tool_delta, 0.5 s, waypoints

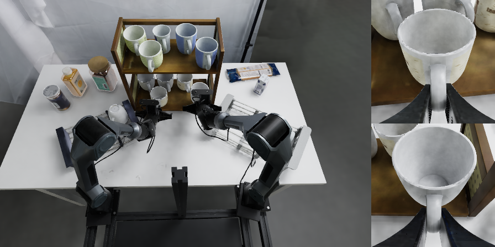R 69 791 548, -6 66 75, 100 5 3, 13. L -130 834 556, 9 52 85, 99 -1 -10, 12. Camera 900, 0 87 49, 100 0 0

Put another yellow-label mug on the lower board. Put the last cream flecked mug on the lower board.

R490507524496499496487 L492499505500500503488
